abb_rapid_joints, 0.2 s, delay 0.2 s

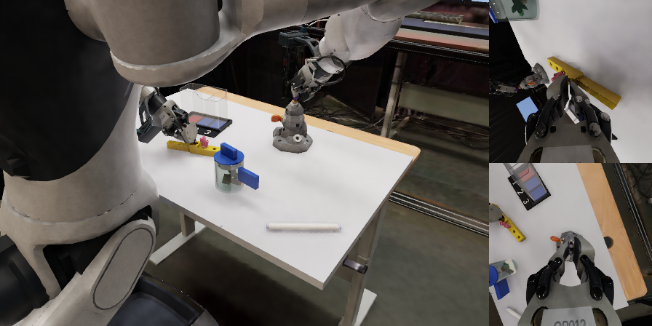R joints 12 -58 -42 -74 4 -32 17, 544 -89 138, 22 64 -74, 93 -36 -3, 6. L joints 3 -48 53 -108 111 10 -6, 340 87 33, 26 -68 -68, -24 64 -73, 0. Camera -253 -539 490, 67 52 -53, 61 -79 0
T_ROB_R: MoveAbsJ [11.7,-57.7,-42.2,-73.6,3.9,-31.9,17.2], vmax, fine, tool0;
T_ROB_R: g_MoveTo 6.4;
T_ROB_L: MoveAbsJ [2.9,-48.1,52.5,-108.2,110.5,9.5,-6.3], vmax, fine, tool0;
T_ROB_L: g_MoveTo 0.0;

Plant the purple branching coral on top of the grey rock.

T_ROB_R: MoveAbsJ [11.3,-57.5,-42.5,-73.8,3.3,-31.6,16.7], vmax, fine, tool0;
T_ROB_R: g_MoveTo 0.0;
T_ROB_L: MoveAbsJ [3.2,-48.1,53.2,-107.9,110.3,8.8,-6.3], vmax, fine, tool0;
